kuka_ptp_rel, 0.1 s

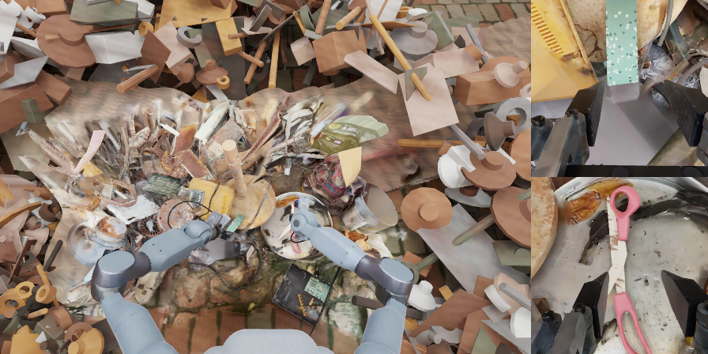R joints -8 63 -52 69 112 -24 52, 617 -138 154, 42 -4 -91, -10 -99 -1, 45. L joints -6 -49 84 -72 -85 23 -1, 566 182 126, 35 -27 -90, -60 -80 0, 49. Camera 74 5 1551, 47 1 -88, 0 -100 0

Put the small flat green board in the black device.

R: GRIP(45.7)
L: PTP_REL {A1 -0.06, A2 -0.04, A3 0.02, A4 0.35, A5 0.09, A6 0.07, A7 0.32}
L: GRIP(49.5)
